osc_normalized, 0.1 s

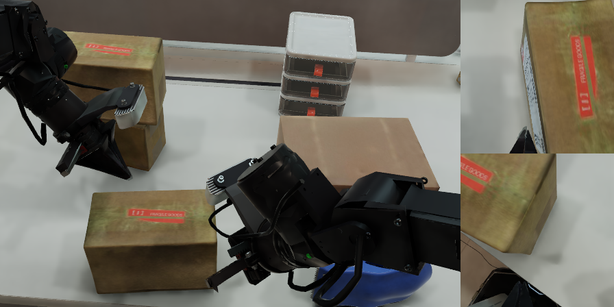R 232 -4 124, 43 40 -81, 63 -78 -5, 0. L 348 171 136, -12 -61 -78, -99 3 13, 0. Camera -117 10 623, 73 1 -69, 5 -100 3

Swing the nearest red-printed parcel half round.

[-0.010, 0.052, 0.007, 0.029, -0.053, 0.018, 1.00, 0.006, -0.006, -0.001, -0.012, 0.002, -0.030, 1.00]
